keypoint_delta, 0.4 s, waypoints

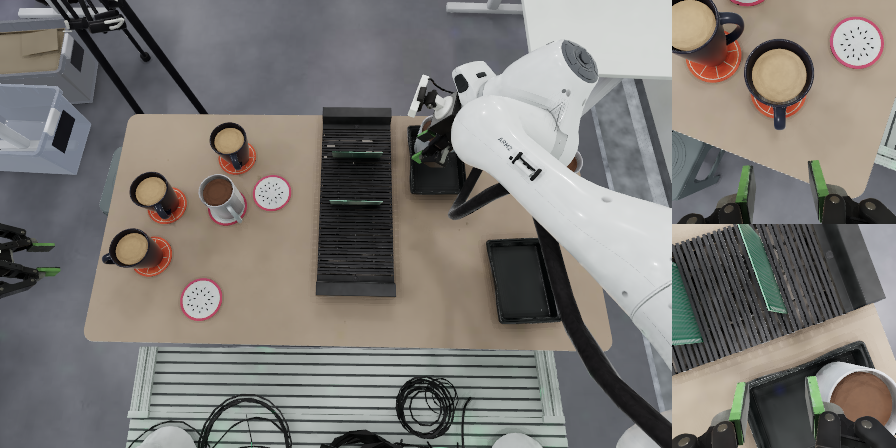R 174 702 384, -41 90 13, 30 0 95, 43. L -563 673 133, 40 90 17, 40 0 -91, 43. Camera 855, -1 96 29, 100 2 0

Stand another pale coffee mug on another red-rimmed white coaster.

R638499561505500495494501489 L500500500498500504502500496
